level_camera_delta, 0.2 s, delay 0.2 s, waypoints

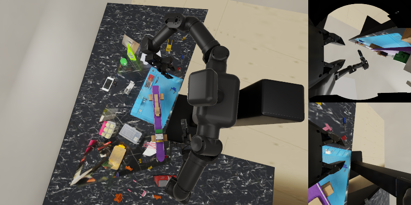R 148 1145 448, 68 71 -18, -25 -1 -97, 60. L 221 1134 87, -14 -4 99, -38 -92 -9, 62. Camera 1259, 0 98 19, 100 0 0

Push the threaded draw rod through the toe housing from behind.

R514504549500489500501 L500500500499501501500
